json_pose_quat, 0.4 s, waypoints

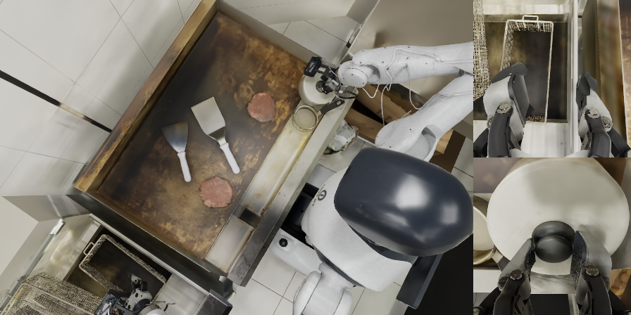R 265 -426 61, 27 0 -96, 0 -100 0, 38. L 491 543 211, 77 0 -64, 0 -100 0, 48. Camera 339 127 1209, 6 -11 -99, -86 -52 1
{"right": {"position": [0.265, -0.426, 0.061], "rotation": [0.001, 0.991, 0.001, 0.134], "gripper": 0.038}, "left": {"position": [0.491, 0.543, 0.211], "rotation": [0.001, 0.905, -0.001, 0.426], "gripper": 0.048}}

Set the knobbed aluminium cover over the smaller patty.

{"right": {"position": [0.267, -0.425, 0.069], "rotation": [0.003, 0.992, 0.001, 0.129], "gripper": 0.000}, "left": {"rotation": [0.000, 0.906, 0.000, 0.422]}}
